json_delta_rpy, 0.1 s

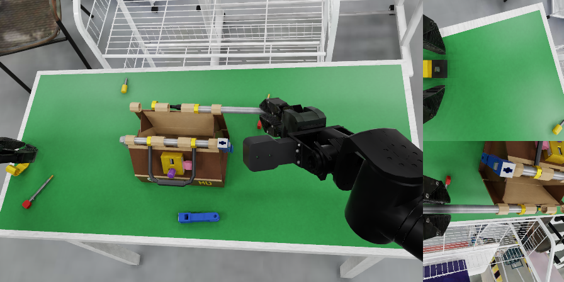R 540 -152 200, 61 50 -61, 71 -1 71, 14. L 497 452 68, 43 -17 -88, -37 -93 0, 47. Camera 157 -198 915, 40 19 -90, 10 -98 -16

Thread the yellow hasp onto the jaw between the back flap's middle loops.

{"right": {"grip": 0.00}, "left": {"position": {"x": 0.1, "y": 0.0, "z": 0.3}, "grip": 0.46}}
